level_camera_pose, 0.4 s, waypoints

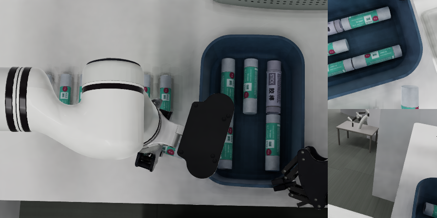R 80 840 33, -81 57 -14, -27 -14 95, 3. L -100 803 93, 1 100 0, -33 0 -94, 22. Camera 903, -11 98 18, 99 12 0
R520710258419557486473486595003 L475701273501600500467500406022

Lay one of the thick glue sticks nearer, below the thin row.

R520710258419557486473486595000 L464704272500600500512500401000
